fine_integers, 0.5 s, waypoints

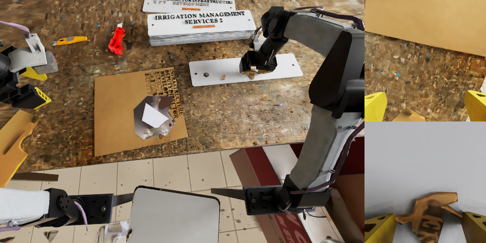R 479 -318 22, 12 0 -99, -3 -100 0, 61. L 305 347 192, 8 -23 -97, -93 -37 1, 74. Camera 52 3 564, 37 -4 -93, -5 -100 2
47883,-31769,2166,31337,-429,1894,6145,30508,34704,19241,24678,-16710,2959,7364

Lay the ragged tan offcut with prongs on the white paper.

47215,-31085,5134,31396,-408,1673,5784,30435,34726,19233,24718,-16740,2898,7404
